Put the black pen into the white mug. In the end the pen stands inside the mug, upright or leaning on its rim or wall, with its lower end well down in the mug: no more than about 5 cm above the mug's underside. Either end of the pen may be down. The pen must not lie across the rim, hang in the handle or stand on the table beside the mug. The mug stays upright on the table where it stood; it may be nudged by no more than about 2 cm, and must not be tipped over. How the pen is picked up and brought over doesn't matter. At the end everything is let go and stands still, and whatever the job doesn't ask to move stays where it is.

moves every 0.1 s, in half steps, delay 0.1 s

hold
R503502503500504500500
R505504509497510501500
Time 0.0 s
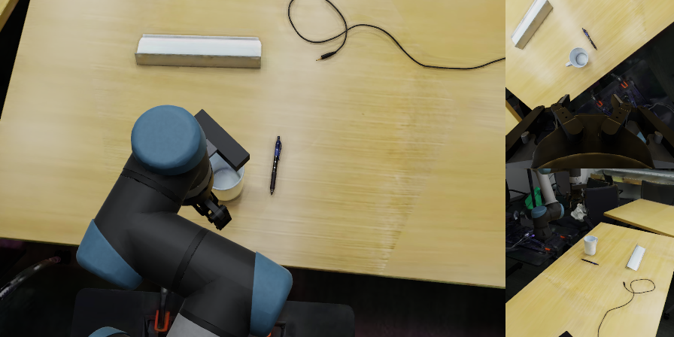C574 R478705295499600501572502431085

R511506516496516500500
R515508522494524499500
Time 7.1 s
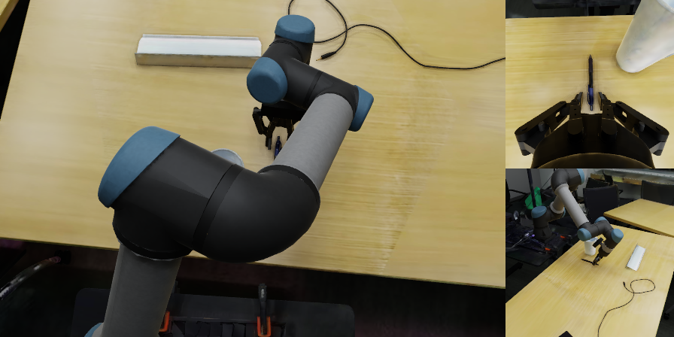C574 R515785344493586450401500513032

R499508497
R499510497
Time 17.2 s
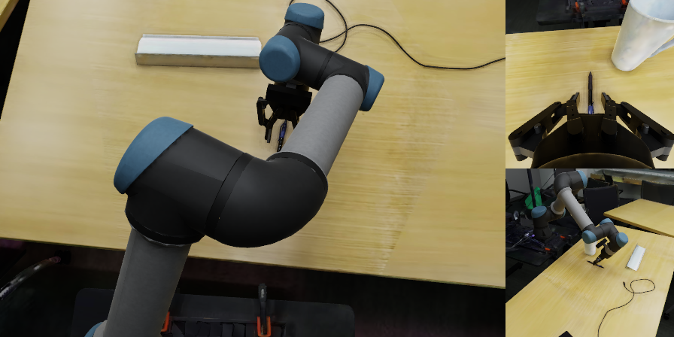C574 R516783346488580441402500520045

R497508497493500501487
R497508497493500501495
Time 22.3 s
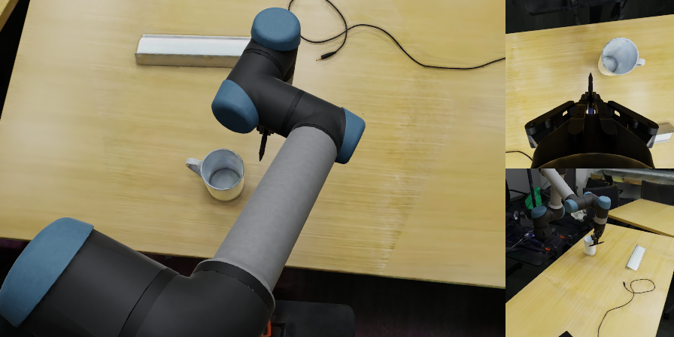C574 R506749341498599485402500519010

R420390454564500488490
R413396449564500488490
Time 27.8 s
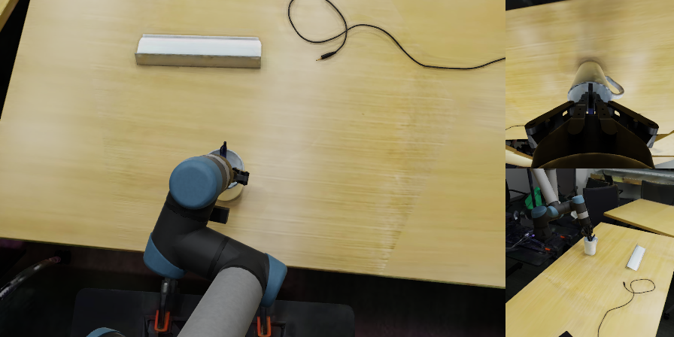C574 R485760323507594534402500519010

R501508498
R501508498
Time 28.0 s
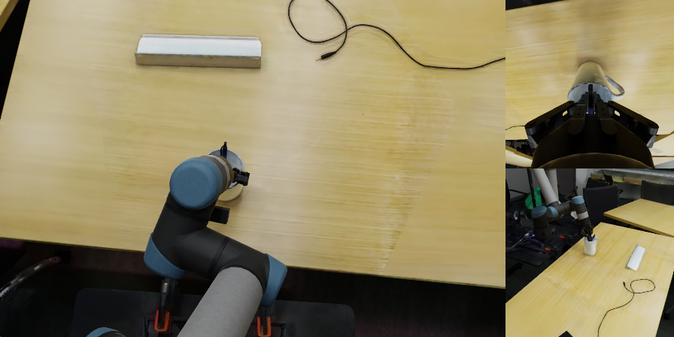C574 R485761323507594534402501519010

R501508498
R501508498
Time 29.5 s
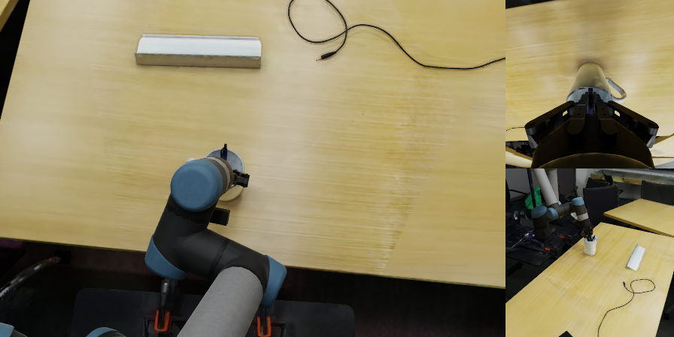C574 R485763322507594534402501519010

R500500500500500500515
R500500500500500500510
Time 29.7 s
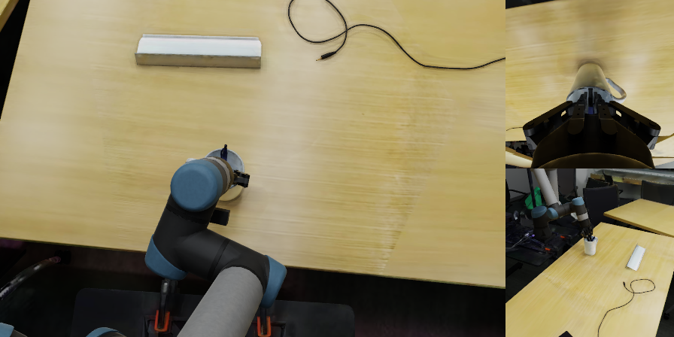C574 R485763322507594534402501519020

R502498501
hold
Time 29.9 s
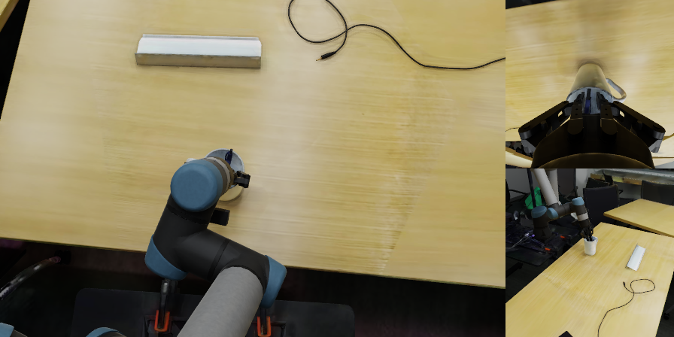C574 R485763322507594534402501519025

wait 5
R499478497
R499458493
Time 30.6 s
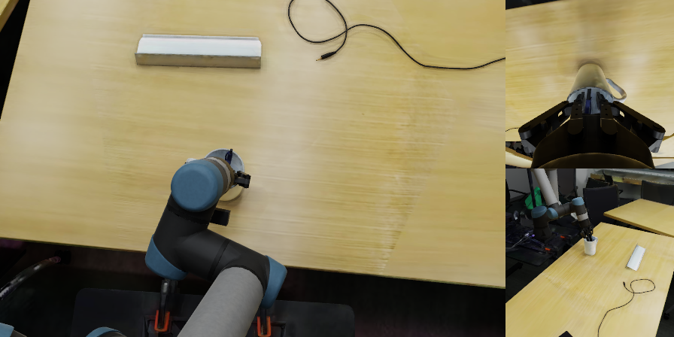C574 R485763322507594534402501519025

R497420481
R495390472
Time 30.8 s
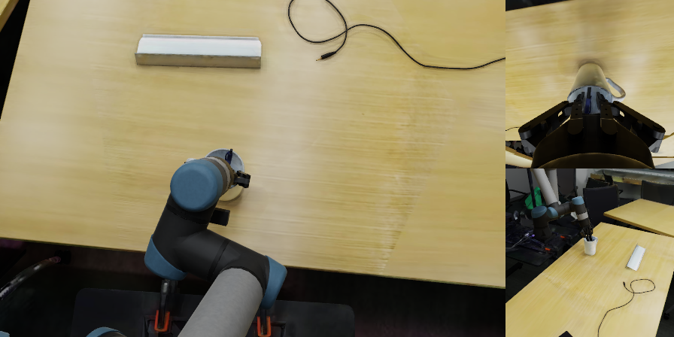C574 R485761322507594534402500519025

R491366459500500500540
R488352451500500500540
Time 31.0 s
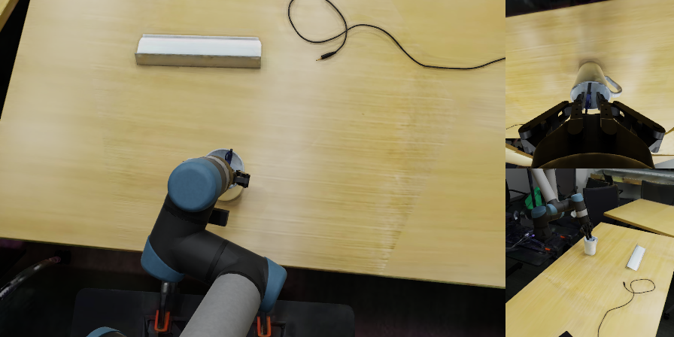C574 R485755320507594534402500519025

R487356449500500500540
R488366447500500500540
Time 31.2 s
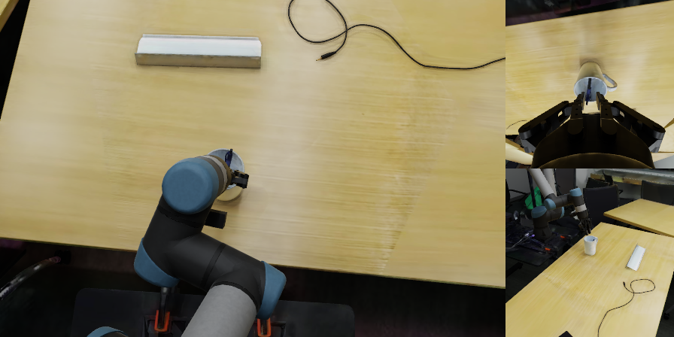C574 R484747318507594534402500519030

R491402461500500500540
R494436473500500500534
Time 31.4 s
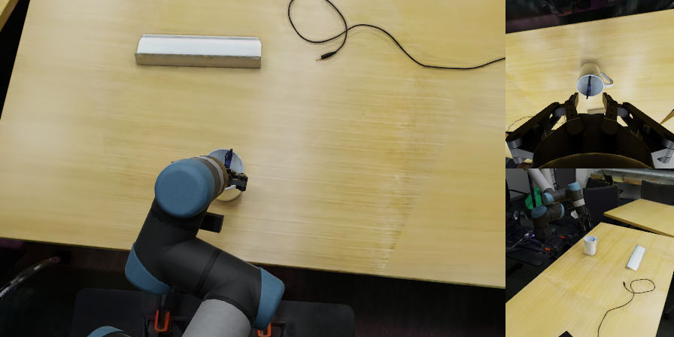C574 R484738315507594534402500519058

R497464486500500500521
R499482493500500500520
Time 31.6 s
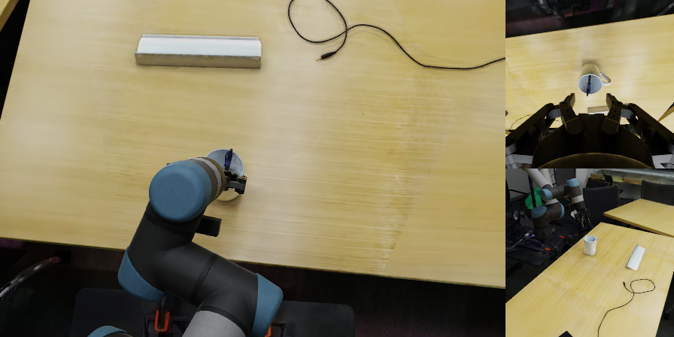C574 R483734313507594534402500519069

R499490497500500500513
R500496500
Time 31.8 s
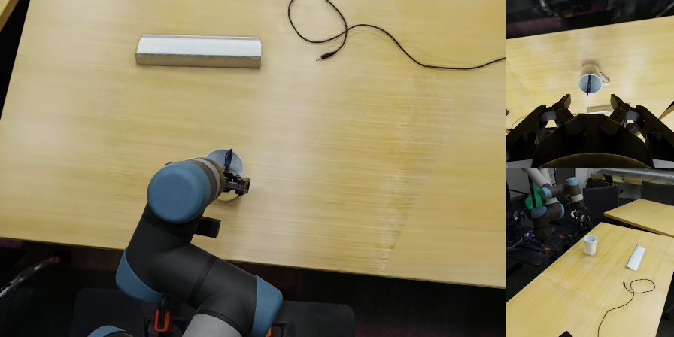C574 R483732312507594534402500519083

hold
hold
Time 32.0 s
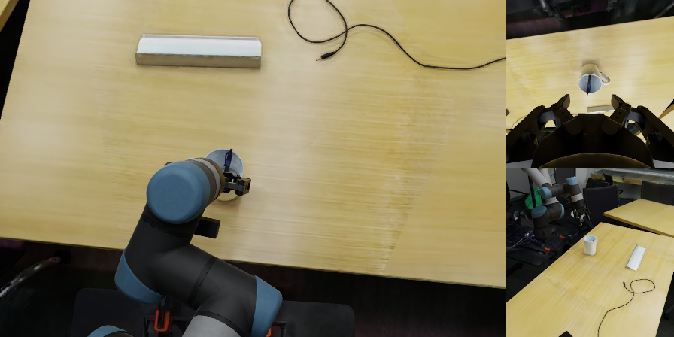C574 R483732312507594534402500519085

hold
hold
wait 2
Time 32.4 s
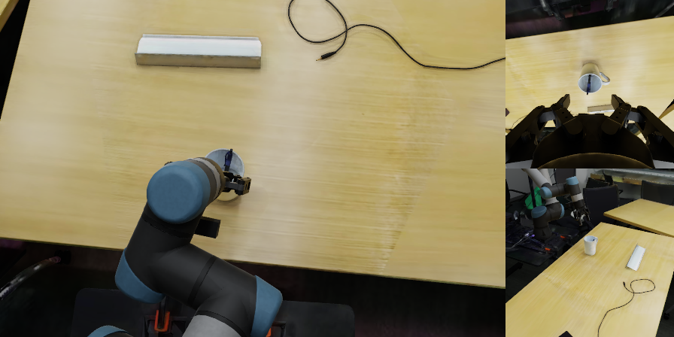C574 R483732312507594534402500519085

hold
hold
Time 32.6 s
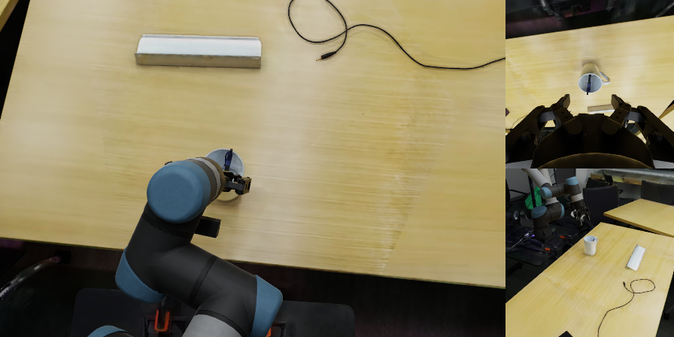C574 R483732312507594534402500519085

hold
hold
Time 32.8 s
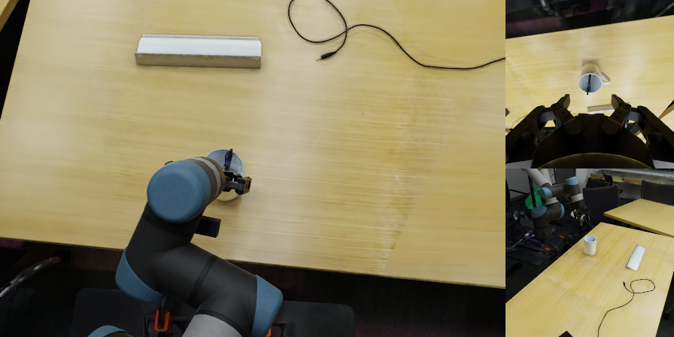C574 R483732312507594534402500519085

hold
hold
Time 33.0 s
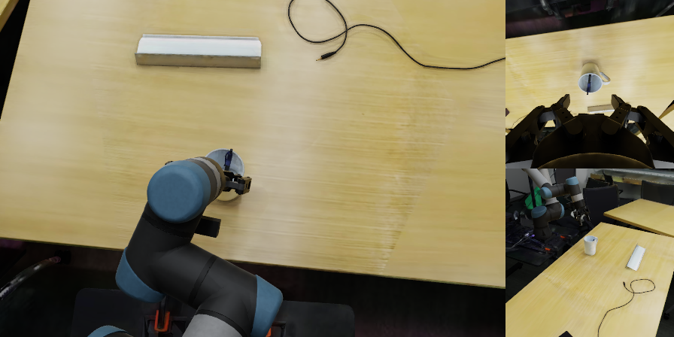C574 R483732312507594534402500519085

hold
hold
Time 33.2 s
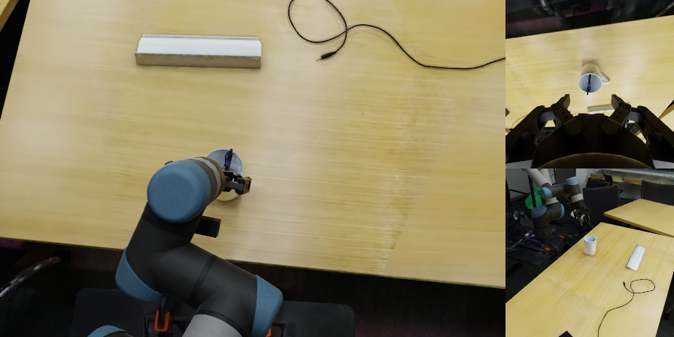C574 R483732312507594534402500519085

hold
hold
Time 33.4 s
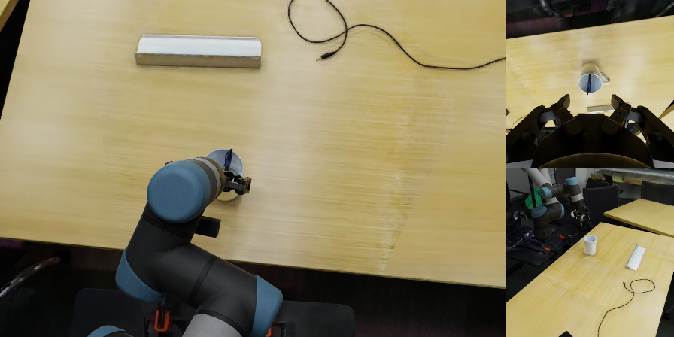C574 R483732312507594534402500519085

hold
hold
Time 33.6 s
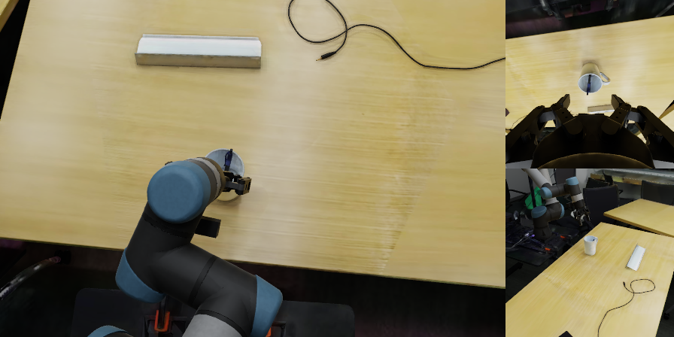C574 R483732312507594534402500519085

hold
hold
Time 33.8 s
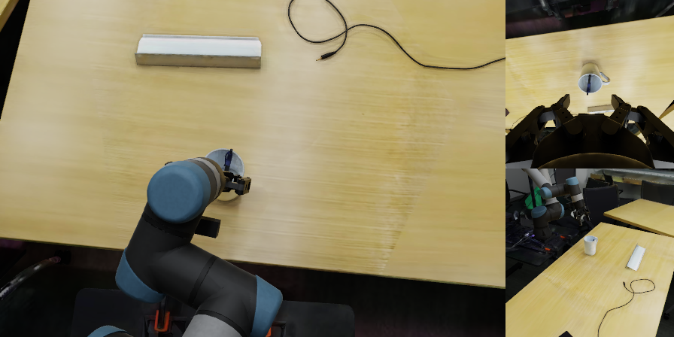C574 R483732312507594534402500519085

done
